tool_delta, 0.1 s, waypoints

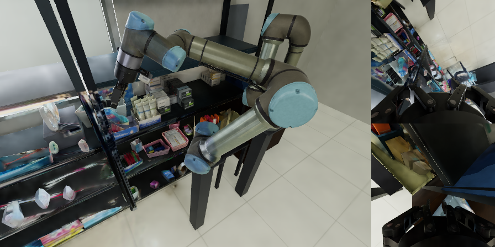R 600 802 1352, -3 93 37, 13 -37 92, 38. L -266 376 586, -45 89 0, 0 0 -100, 88. Camera 785, 1 64 77, 100 -1 0

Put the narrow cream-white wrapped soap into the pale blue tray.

R550400475523493454499 L501500501501500501500
